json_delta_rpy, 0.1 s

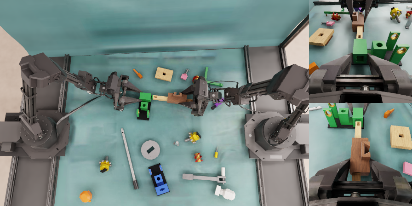R 156 -105 34, 9 85 -52, 99 -11 -1, 38. L 168 76 32, -11 -96 -26, -99 11 1, 30. Camera -159 -6 1039, 28 2 -96, 1 -100 -1

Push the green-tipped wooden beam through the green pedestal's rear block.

{"right": {"position": {"x": 0.6, "y": 1.1, "z": -0.3}, "grip": 0.23}, "left": {"grip": 0.12}}
